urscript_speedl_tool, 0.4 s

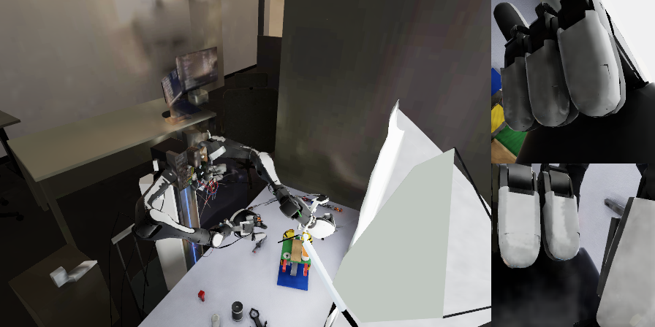R 79 893 892, 85 49 -21, -24 0 -97, 28, tips 33 101 75, 35 48 79, 22 77 10, 38 76 -3, 52 74 -17. L 318 845 936, 4 54 84, 70 58 -41, 65, tips 29 -114 77, 31 -23 80, 21 -71 12, 36 -70 -1, 51 -70 -13. Camera 1092, 0 53 85, 100 0 0

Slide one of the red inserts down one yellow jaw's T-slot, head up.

speedl(in_tool([0.000, 0.000, 0.000, 0.00, 0.00, 0.00]), a=5) # right
rq_move(165) # right
set_thumb([0.000, 0.000, 0.000]) # right
set_index([0.000, 0.000, 0.000]) # right
set_middle([0.000, 0.000, 0.000]) # right
set_ring([0.000, 0.000, 0.000]) # right
set_little([0.000, 0.000, 0.000]) # right
speedl(in_tool([-0.024, 0.005, -0.005, -0.05, -0.22, -0.03]), a=5) # left
rq_move(64) # left
set_thumb([0.000, 0.000, 0.000]) # left
set_index([0.000, 0.000, 0.000]) # left
set_middle([0.000, 0.000, 0.000]) # left
set_ring([0.000, 0.000, 0.000]) # left
set_little([0.000, 0.000, 0.000]) # left
